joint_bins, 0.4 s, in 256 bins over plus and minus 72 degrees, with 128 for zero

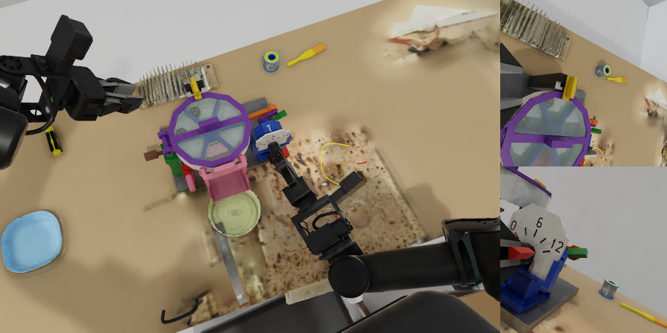R joints 166 -145 -101 -97 -104 -68 2, 424 -143 81, 99 10 -7, -2 -43 -90, 12. L joints -79 40 -76 -74 41 31 -55, 592 112 259, 15 -69 -71, -98 -21 0, 26. Camera 167 39 822, 33 -14 -93, -38 -92 0

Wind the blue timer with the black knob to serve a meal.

128 128 128 128 128 128 128 78 128 128 128 128 128 128 128 62
